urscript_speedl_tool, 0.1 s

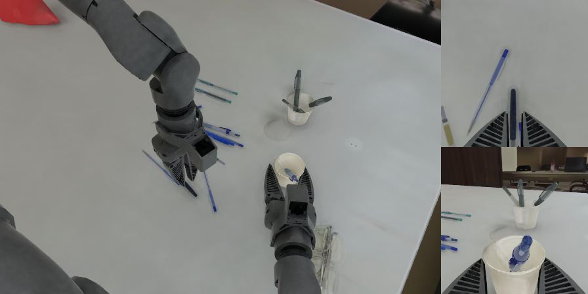R 154 795 513, 8 31 95, 100 0 -8, 68. L -76 779 487, 1 100 0, -77 1 -64, 16. Camera 825, 0 81 59, 100 0 0

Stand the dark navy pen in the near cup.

speedl(in_tool([0.000, 0.000, 0.000, 0.00, 0.00, 0.00]), a=5) # right
rq_move(115) # right
speedl(in_tool([-0.001, -0.016, 0.060, -0.01, -0.02, 0.07]), a=5) # left
rq_move(222) # left
